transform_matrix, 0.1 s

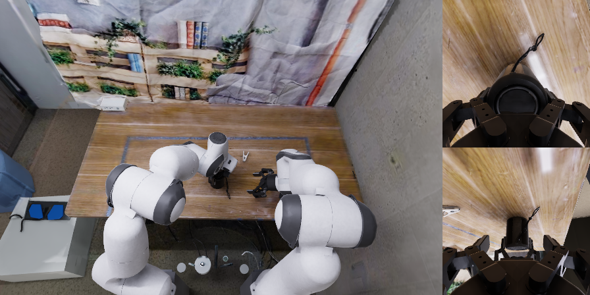R 426 -179 123, 29 71 -65, -93 37 0, 85. L 487 -17 74, -1 1 -100, -88 47 1, 77. Camera -101 -15 1239, 55 -2 -84, -1 -100 1
right matrix: -0.240 -0.927 0.287 0.426 -0.601 0.374 0.707 -0.179 -0.763 -0.003 -0.647 0.123; gripper: 0.085
left matrix: -0.469 -0.883 -0.008 0.487 -0.883 0.469 0.005 -0.017 -0.001 0.010 -1.000 0.074; gripper: 0.077

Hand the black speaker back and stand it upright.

right matrix: -0.240 -0.928 0.287 0.427 -0.601 0.374 0.707 -0.176 -0.763 -0.003 -0.647 0.120; gripper: 0.045
left matrix: -0.469 -0.883 -0.001 0.488 -0.883 0.469 0.005 -0.017 -0.004 0.004 -1.000 0.074; gripper: 0.085
